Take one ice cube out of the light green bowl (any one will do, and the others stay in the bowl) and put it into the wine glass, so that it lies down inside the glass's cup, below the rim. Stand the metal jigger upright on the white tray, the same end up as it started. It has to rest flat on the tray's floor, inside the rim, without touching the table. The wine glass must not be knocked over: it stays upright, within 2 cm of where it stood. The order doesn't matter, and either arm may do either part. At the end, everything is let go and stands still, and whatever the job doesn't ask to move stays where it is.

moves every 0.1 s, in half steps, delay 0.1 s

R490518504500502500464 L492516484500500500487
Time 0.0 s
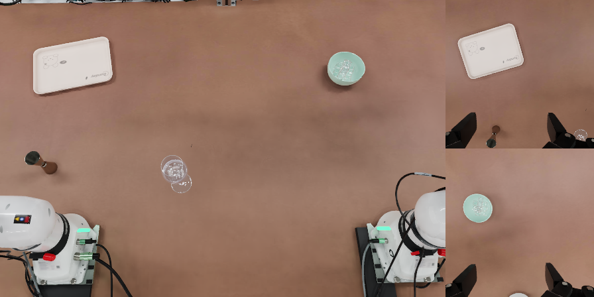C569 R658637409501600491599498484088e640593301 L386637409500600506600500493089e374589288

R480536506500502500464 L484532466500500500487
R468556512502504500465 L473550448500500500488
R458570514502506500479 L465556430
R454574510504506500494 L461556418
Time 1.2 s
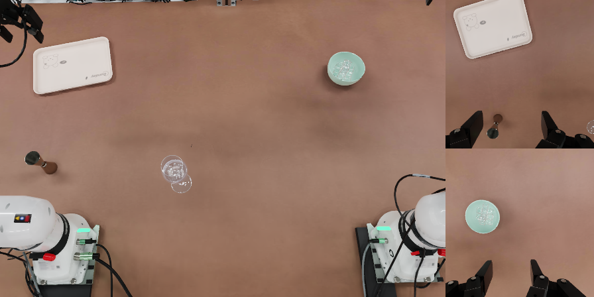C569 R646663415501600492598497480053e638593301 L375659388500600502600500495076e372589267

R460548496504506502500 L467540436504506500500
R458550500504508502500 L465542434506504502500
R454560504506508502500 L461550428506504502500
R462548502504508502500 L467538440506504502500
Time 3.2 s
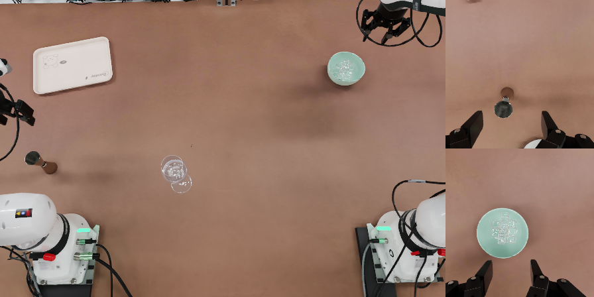C569 R622707422501600497595498469053e633598311 L356698349501600498600498495076e374601236

R470558508502506502500 L476548454508504504500
R472562508502508502500 L474554454508506504500
R470566508504508502500 L471560452506506504500
R474554506504508502500 L478550460506506502500
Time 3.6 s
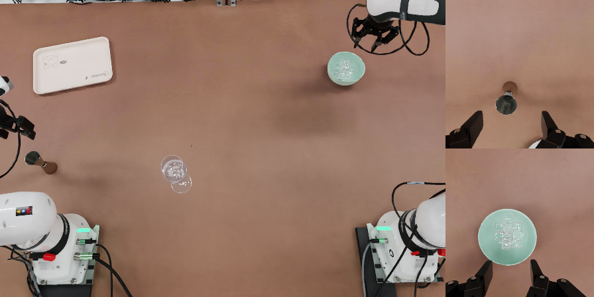C569 R619716423501600498595498468053e632600315 L352707343501600498600499495076e375603232

R478550504502506502500 L482544470506504502500
R484542504502506502500 L486538480508504502500
R486536502502506502500 L486534486508506504500
R488532502504506502500 L494532490508504502500e315582430
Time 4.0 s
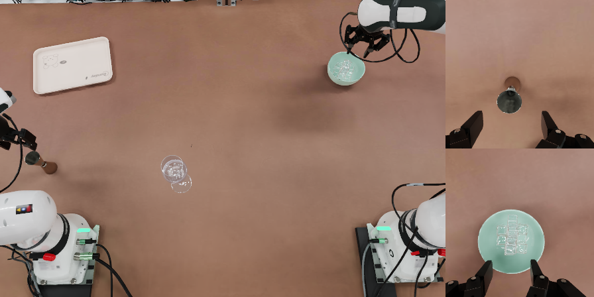C569 R617724424501600498594499466053e631602319 L349715338500600497600500494076e373604231

R488528500504506502500 L512526498508502498500e303596428
R488522500502506502500 L530518502510502494500e329602436
R488518498 L528508502508502494500
R488516500 L518502500508502496500e413590451
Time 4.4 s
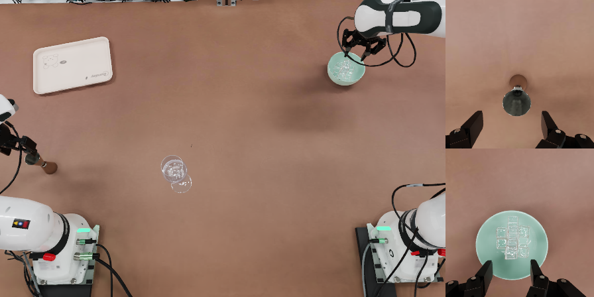C569 R616729424501600499594499465053e631603321 L347721337499600496600501493076e351611227

R488516502 L506500498508500500500
R488516502 L504504496508500502500
R488512502 L508500500508500500500
R490508500 L518496504508500498500e466558470
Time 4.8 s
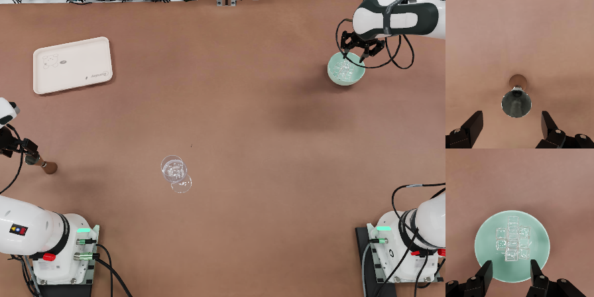C569 R616731424501600498594499465053e631604322 L346724336499600497600501493076e341618224

R490504500 L520490508508500498500e486538476
R490500500 L510490504506500500500e502522480
R490500500 L506492500
R490500500 L506492500
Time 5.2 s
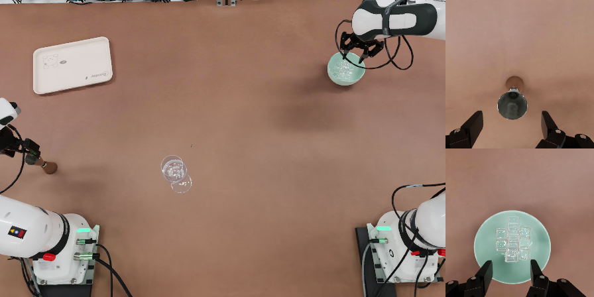C569 R616732424501600498594499465053e630605322 L348724336501600498600499493076e337623223

R492500500 L506492500
R494500498 L506492500
R496500498 L504496498
L504500494
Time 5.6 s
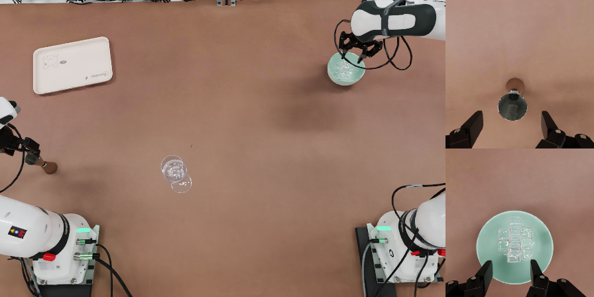C569 R615732424500600499593499464053e630605322 L348722337500600500600500493076e337624222

L506504492
L508506492
L508508492
L508508494
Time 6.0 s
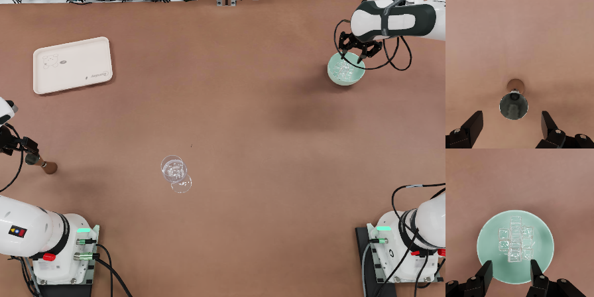C569 R615732424500600499593500463053e630605322 L348721337501600501600500494076e337625220

L508508494
L506508494
L504506496
L504506496
